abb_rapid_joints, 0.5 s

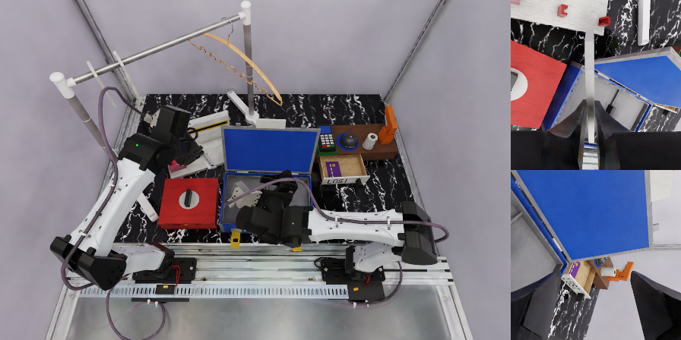R joints 80 81 61 -35 69 -18, 203 -62 230, 96 4 -28, 28 -30 91, 76. L joints -26 72 83 -61 -12 -58, 282 181 270, 66 -8 -75, 43 -78 46, 7. Camera -171 12 947, 50 0 -86, 0 -100 0
T_ROB_R: MoveAbsJ [80.3,80.9,61.0,-34.7,69.0,-18.5], vmax, fine, tool0;
T_ROB_R: g_MoveTo 75.8;
T_ROB_L: MoveAbsJ [-25.7,72.1,82.7,-61.1,-11.8,-57.8], vmax, fine, tool0;
T_ROB_L: g_MoveTo 7.2;

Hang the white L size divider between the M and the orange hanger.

T_ROB_R: MoveAbsJ [79.6,80.9,59.6,-35.3,68.4,-17.0], vmax, fine, tool0;
T_ROB_R: g_MoveTo 76.7;
T_ROB_L: MoveAbsJ [-32.4,67.7,77.9,-37.9,-26.3,-37.7], vmax, fine, tool0;
T_ROB_L: g_MoveTo 0.0;
